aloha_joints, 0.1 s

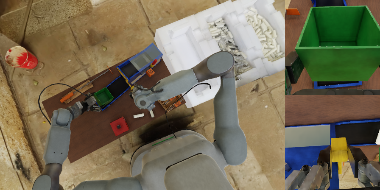R joints 33 72 -80 109 -26 9 -67, 422 50 358, 32 10 -94, -31 95 -1, 24. L joints -11 -19 74 -84 -46 -3 49, 456 263 287, 16 -66 -73, -97 -22 -1, 88. Camera 275 58 1493, 8 -4 -100, -38 -92 0
[-0.191, -0.336, 1.293, -1.464, -0.800, -0.052, 0.859, 0.87, 0.568, 1.257, -1.390, 1.901, -0.457, 0.160, -1.167, 0.24]

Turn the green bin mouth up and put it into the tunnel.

[-0.142, -0.380, 1.287, -1.442, -0.874, -0.109, 0.795, 0.47, 0.568, 1.257, -1.390, 1.901, -0.457, 0.160, -1.167, 0.00]
